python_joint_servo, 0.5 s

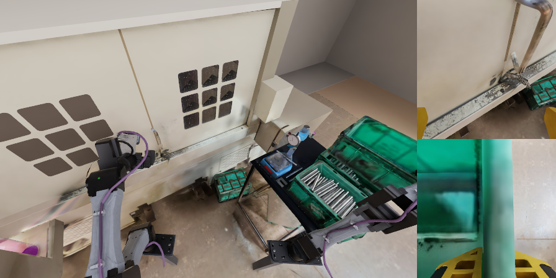R joints -65 116 134 -72 -4 -8, 217 -752 302, 31 -50 -81, -83 -56 3, 10. L joints 18 52 64 -48 14 11, 272 356 310, 82 1 -57, 0 -100 -1, 93. Camera -123 56 858, 66 3 -75, 5 -100 1
right.servo_j([-1.135, 2.025, 2.335, -1.250, -0.070, -0.147])
right.gripper.move(0.010)
left.servo_j([0.313, 0.906, 1.125, -0.844, 0.249, 0.193])
left.gripper.move(0.093)

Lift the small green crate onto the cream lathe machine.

right.servo_j([-1.136, 1.976, 2.358, -1.226, -0.162, -0.113])
right.gripper.move(0.000)
